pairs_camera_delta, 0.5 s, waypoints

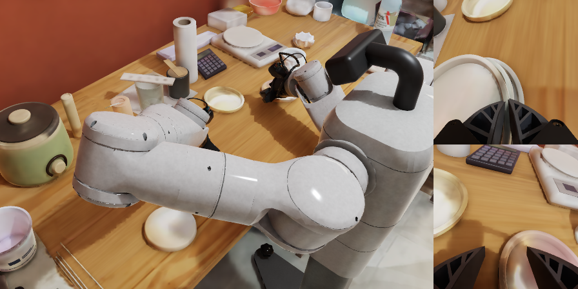R 170 -180 1318, -41 -5 91, 72 -64 28, 45. L -49 -4 1103, 9 14 99, 84 52 -15, 11. Camera 810, 1 -73 -69

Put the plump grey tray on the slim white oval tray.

R: position x=+0 y=+0 z=+0 rotation rx=+0.0 ry=-0.1 rz=-0.1 grip=-1 | L: position x=+0 y=+6 z=+4 rotation rx=+0.0 ry=+0.0 rz=+0.1 grip=-11
